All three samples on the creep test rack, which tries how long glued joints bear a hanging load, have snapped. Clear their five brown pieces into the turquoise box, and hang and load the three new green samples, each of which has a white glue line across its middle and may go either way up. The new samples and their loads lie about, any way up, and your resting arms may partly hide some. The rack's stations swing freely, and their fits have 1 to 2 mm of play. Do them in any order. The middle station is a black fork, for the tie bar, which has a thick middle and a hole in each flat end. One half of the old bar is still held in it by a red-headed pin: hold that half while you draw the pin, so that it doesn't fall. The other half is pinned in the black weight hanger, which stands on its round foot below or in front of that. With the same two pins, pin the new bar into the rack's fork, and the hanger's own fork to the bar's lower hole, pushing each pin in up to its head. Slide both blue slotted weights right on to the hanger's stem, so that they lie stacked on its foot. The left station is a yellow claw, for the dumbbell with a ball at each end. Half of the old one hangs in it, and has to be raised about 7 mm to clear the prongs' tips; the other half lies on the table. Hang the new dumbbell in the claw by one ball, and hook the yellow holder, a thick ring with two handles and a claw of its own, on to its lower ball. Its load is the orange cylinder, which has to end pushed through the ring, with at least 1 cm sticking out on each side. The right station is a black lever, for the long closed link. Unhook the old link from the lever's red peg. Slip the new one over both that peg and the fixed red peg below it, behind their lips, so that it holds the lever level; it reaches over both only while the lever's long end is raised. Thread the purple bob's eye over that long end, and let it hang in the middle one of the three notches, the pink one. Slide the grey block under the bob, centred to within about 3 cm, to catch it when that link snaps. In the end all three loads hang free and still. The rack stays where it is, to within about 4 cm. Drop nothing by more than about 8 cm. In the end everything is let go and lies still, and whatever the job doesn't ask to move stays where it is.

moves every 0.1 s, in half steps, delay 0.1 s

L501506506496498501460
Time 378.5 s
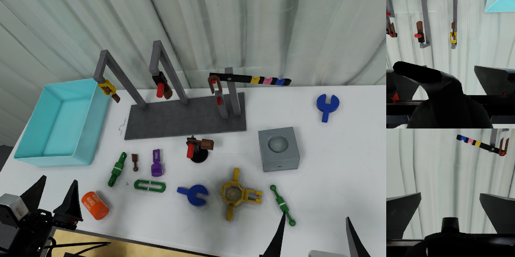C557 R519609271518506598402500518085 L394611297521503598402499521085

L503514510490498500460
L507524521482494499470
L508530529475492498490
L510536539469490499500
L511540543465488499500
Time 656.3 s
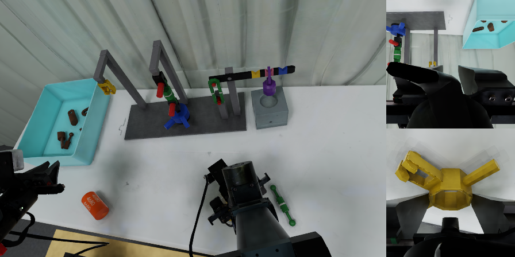C557 R482669299475587543414501448058 L381616310506547588400499507027

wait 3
R500492498
R500484498
R490472502500494500490
R479460509502488500490
R456462517502474502490
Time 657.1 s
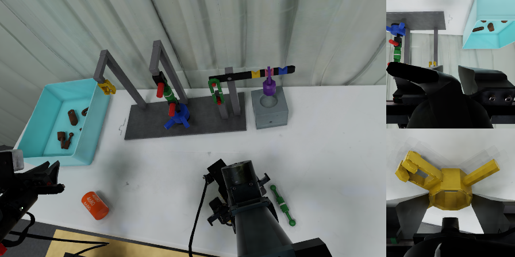C557 R481667299475587542415500447058 L381616310506547588400499507027

R442472517502466502490
R430484517500458502490
R428492517500454500490
R426492517500452500490
R425492515500452502490
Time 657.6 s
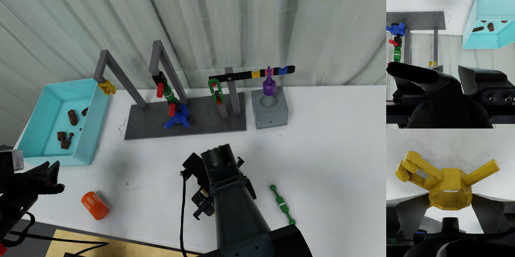C557 R467663304464587533433501426058 L381616310506547588400499507027

R425492515500454502490
R425492515500454502490
R425492513500452502490
R425492511498452502490
R425492509498452502490
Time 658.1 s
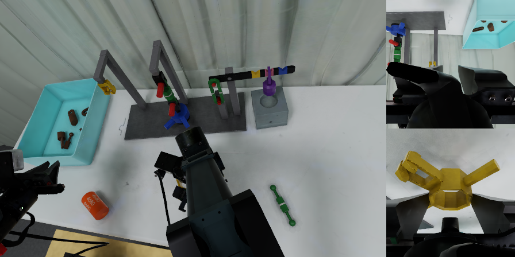C557 R451663309455587519462501407058 L381616310506547588400499507027

R430492509498454502490
R454492501498468502490
R464496499498474500490
R464500501498476500490
R462500502498476502490
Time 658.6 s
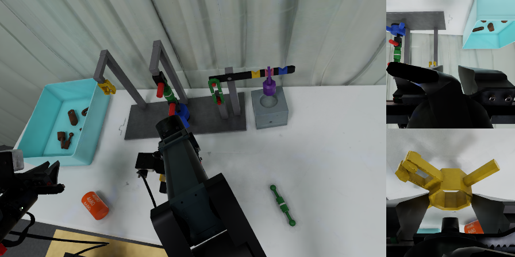C557 R439663312452587507488501401058 L381616310506547588400499507027

R473498496496482503490
R483502496497488505490
R485506496499490504490
R486508498499492504490
R484506498498492502490
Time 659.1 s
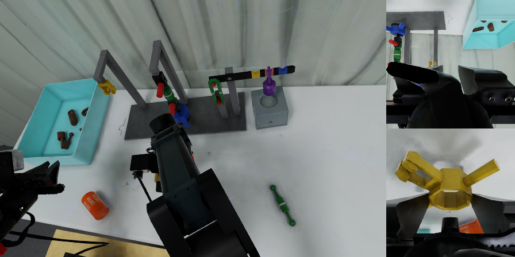C557 R434665313452588501498500400058 L381616310506547588400499507027

R486500498498494502490
R489502496499494504490
R493506495
R493506497
R496500499
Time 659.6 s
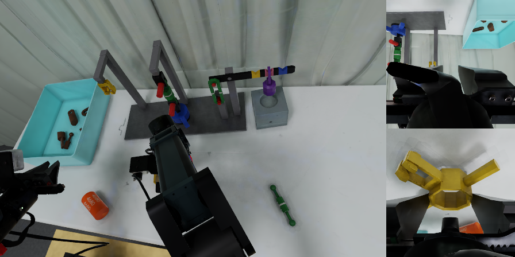C557 R433667313452588500501501400058 L381616310506547588400499507027

R495496497
R495494497
R495494497
R496494499
R496494499
R498496500
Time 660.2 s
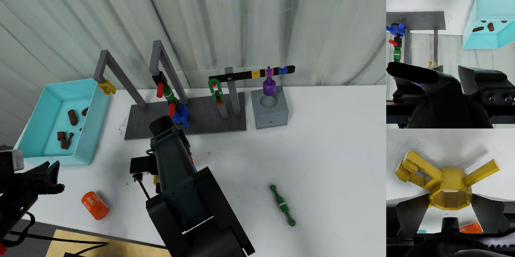C557 R432668313451587499502500400058 L381616310506547588400499507027

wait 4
R500502500
hold
R500506500
R500510502
R500510502
R500510502
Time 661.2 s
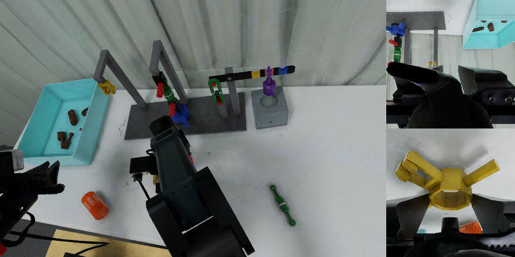C557 R432668312450587498503500400058 L381616310506547588400499507027

R498506502
R498504500
hold
hold
hold
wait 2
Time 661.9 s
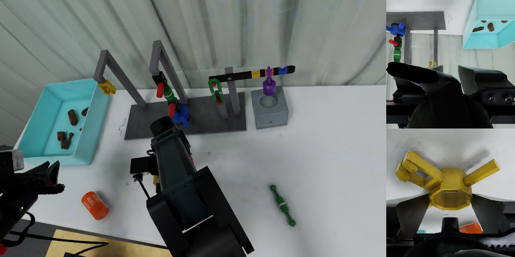C557 R432668313450587499503500400058 L381616310506547588400499507027

hold
R502502500500500498514
R502502500500500498514
R502502500500500498512
hold
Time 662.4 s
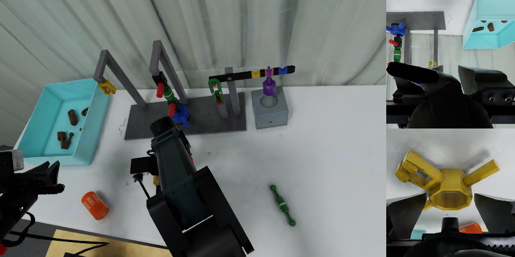C557 R432669313450587499503500400069 L381616310506547588400499507027

hold
hold
hold
R502498502
R504494501
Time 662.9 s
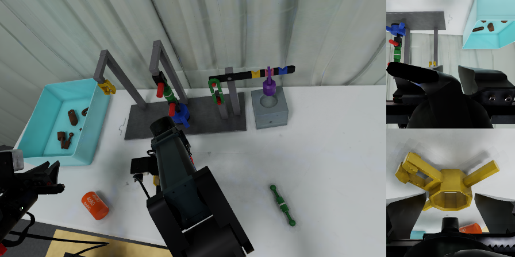C557 R432669313450587499503500400070 L381616310506547588400499507027

R508484499
R512474500
R522460499502502502500
R532454497503504504500
R547460491505512507471
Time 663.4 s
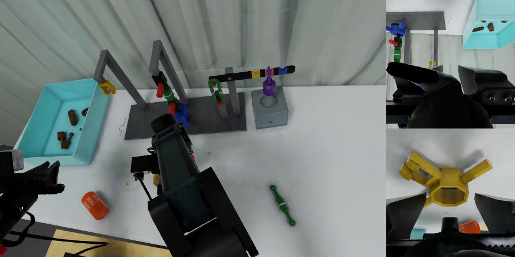C557 R436664312451587500501500400070 L381616310506547588400499507027

R556470483505518509471
R562484481508526513483
R562492481511532517500
R543492489510526515500
R541492492510526515500
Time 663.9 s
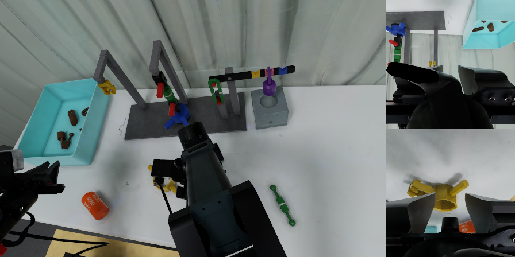C557 R451662306447584511484503401042 L381616310506547588400499507027

R551492486513530516500
R542494485508524513500
R547492493510526513500
R552492486512528514500
R542492485510524515500
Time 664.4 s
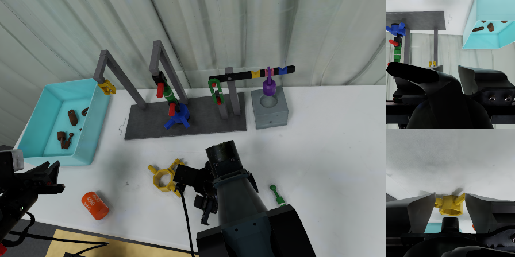C557 R463663301445579527464506407042 L381616310506547588400499507027

R547492491512526514500
R554492486514528514500
R547492487510524513500
R547490491512524512500
R554490486514528514500
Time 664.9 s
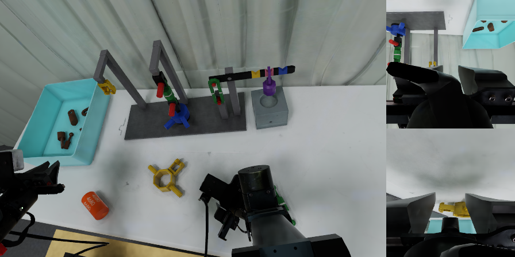C557 R476664295447572544444508418042 L381616310506547588400499507027

R549492487512524512500
R549490491512526512500
R556492485514528514500
R551494486512524510500
R551492488514524510500
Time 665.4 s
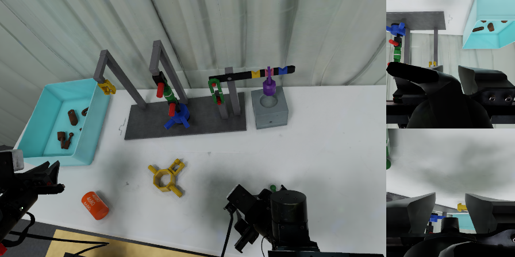C557 R489666290452566558427507432042 L381616310506547588400499507027

R558492483514526512500
R550494484512524510500
R551492486512524510500
R552492484512524510500
R552494482512524510500
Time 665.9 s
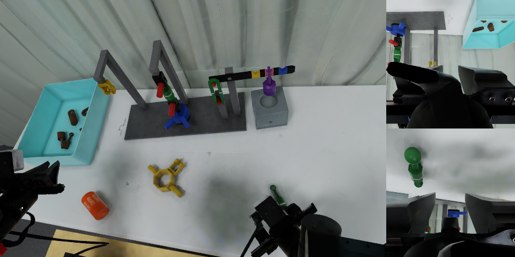C557 R502667285461560570415505448042 L381616310506547588400499507027

R541492488513518508500
R533490491511514506500
R527488494509510505500
R521490493507508505500
R515492494507508503500
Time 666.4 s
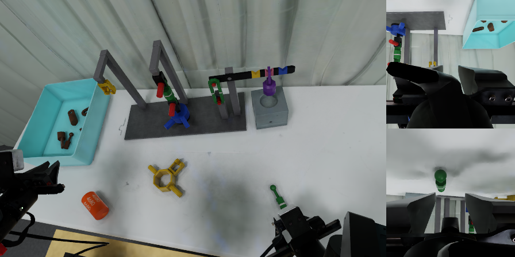C557 R511668282468554578408502461042 L381616310506547588400499507027

R509492495507506503500
R512492496507506503500
R512492496505506503500
R513492494504506501500
R509492495504504501500
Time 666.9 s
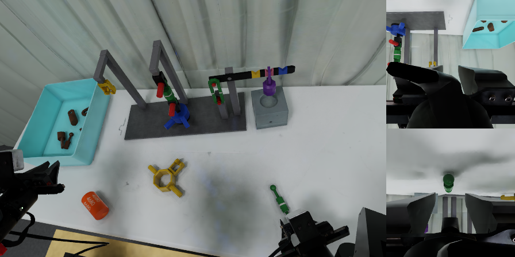C557 R515668281471552581406501466042 L381616310506547588400499507027

R504492497
R498492500
R496492501
R498492498
R498492498
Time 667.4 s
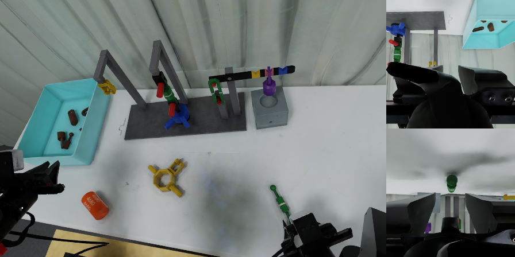C557 R516668280473551581405500468042 L381616310506547588400499507027

R498494500
R500494502
hold
hold
hold
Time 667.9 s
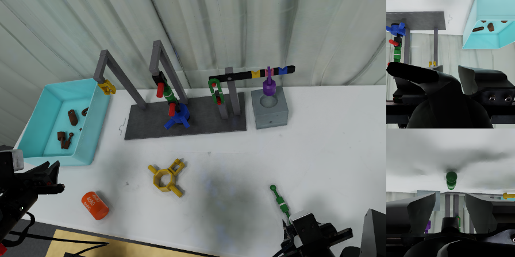C557 R516667281472550582405501468042 L381616310506547588400499507027

hold
R497504505
R495508509
R493514521
R494518529
R497512523
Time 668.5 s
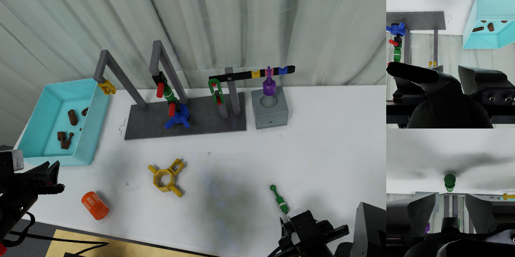C557 R514669283471550582406500467042 L381616310506547588400499507027

R499510518
R499512518
R499514518
R498510516
R502506510
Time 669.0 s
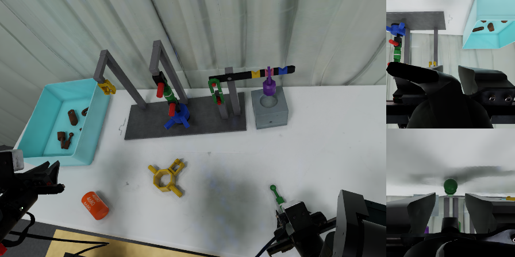C557 R513671287472550582406500467042 L381616310506547588400499507027

R501506508
R500508510
R500508512
R500508510
R501506508
